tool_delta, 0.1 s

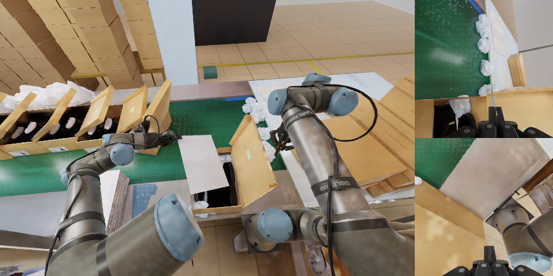R 287 582 371, -24 90 -37, 74 -9 -67, 0. L -156 630 498, 82 39 41, 44 -90 -2, 3. Camera 912, -2 79 62, 100 2 0

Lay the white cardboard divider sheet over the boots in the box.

R500500500500500500501 L470497564500480495497
